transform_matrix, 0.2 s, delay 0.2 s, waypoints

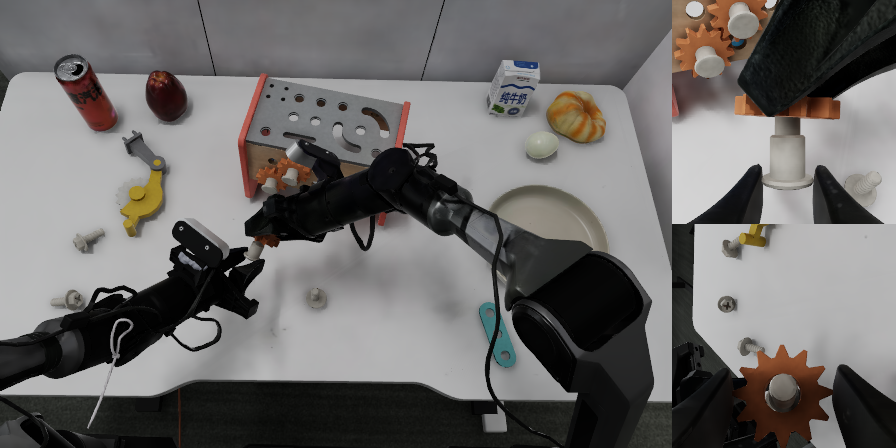R 306 81 146, -4 77 -63, 21 -61 -76, 51. L 267 108 120, 62 -54 -57, -58 -80 14, 24. Camera -2 -5 851, 41 -1 -91, 3 -100 3
right matrix: 0.977 0.207 -0.044 0.306 0.164 -0.610 0.775 0.081 0.134 -0.765 -0.631 0.146; gripper: 0.051
left matrix: 0.535 -0.578 0.616 0.267 -0.242 -0.804 -0.543 0.108 0.809 0.142 -0.570 0.120; gripper: 0.024

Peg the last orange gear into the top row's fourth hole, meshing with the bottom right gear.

right matrix: 0.976 0.209 -0.058 0.298 0.176 -0.607 0.775 0.087 0.127 -0.767 -0.629 0.140; gripper: 0.009
left matrix: 0.541 -0.575 0.614 0.267 -0.240 -0.805 -0.542 0.108 0.806 0.146 -0.573 0.119; gripper: 0.000
